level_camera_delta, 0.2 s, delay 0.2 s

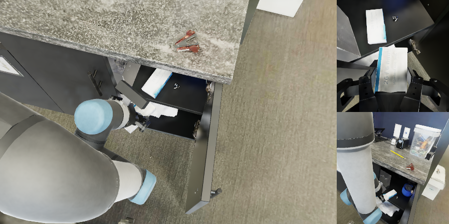R -94 968 327, 26 91 33, 76 2 -65, 52. Camera 1075, 0 95 32, 100 0 0

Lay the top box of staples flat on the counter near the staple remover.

R480363480502520498483
